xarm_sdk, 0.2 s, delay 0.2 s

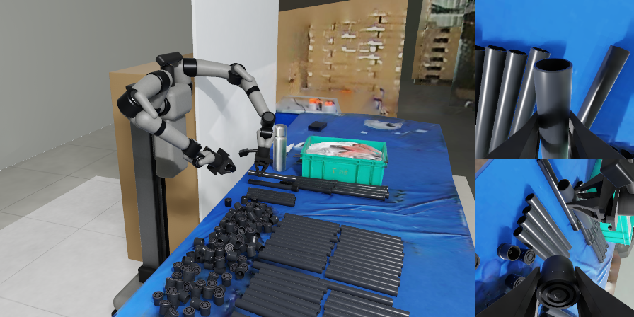R 314 -92 170, 40 72 -56, 45 38 81, 30. L 392 84 89, -13 -3 -99, -27 96 0, 23. Camera 898 -1663 826, -31 89 -34, 94 33 0
right.set_servo_cartesian([314.3, -91.8, 170.1, 124.8, -10.3, 144.1])
right.set_gripper_position(286)
left.set_servo_cartesian([391.7, 83.8, 88.7, 179.9, -7.6, -164.1])
left.set_gripper_position(222)

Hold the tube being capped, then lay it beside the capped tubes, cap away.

right.set_servo_cartesian([321.5, -77.2, 180.0, 121.6, -6.6, 150.5])
right.set_gripper_position(171)
left.set_servo_cartesian([393.4, 69.1, 118.2, 180.3, -14.0, -148.0])
left.set_gripper_position(97)
